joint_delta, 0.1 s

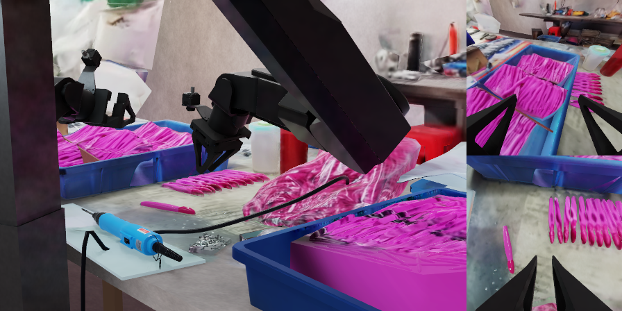R joints -42 20 59 -85 -46 21 66, 432 8 68, 15 45 -88, 95 -31 0, 24. L joints -1 -5 1 114 6 0 -43, 442 225 148, 93 -1 -36, -1 -100 0, 99. Camera -638 -529 342, 89 40 -21, 41 -91 0

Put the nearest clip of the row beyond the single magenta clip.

R487474504532502507499495
